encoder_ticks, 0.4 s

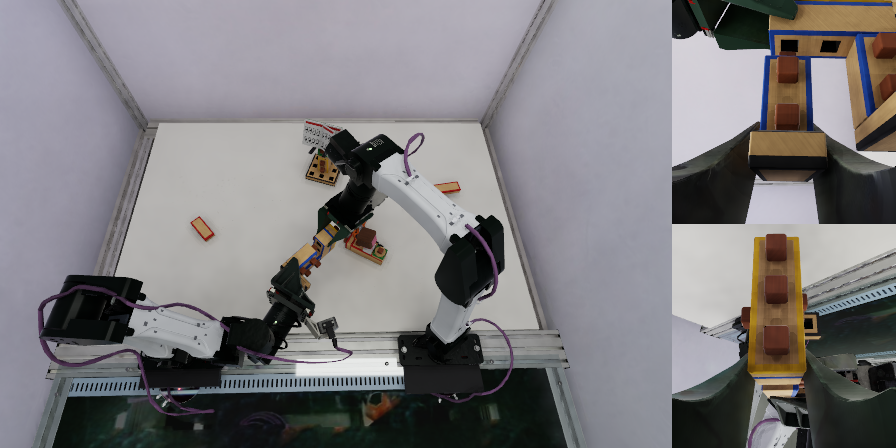R joints 36 101 97 -81 -20 81, 215 -37 204, -13 31 -94, -71 -69 -13, 31. L joints -96 79 20 60 -65 99, 145 33 204, 86 -51 1, 8 12 -99, 31. Camera -154 -36 928, 48 -3 -88, -2 -100 2
2457,3199,3153,1124,1826,2974,31,961,2950,2273,2736,1312,3175,31

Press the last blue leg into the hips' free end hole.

2457,3199,3154,1124,1823,2974,0,976,2963,2281,2737,1327,3173,0
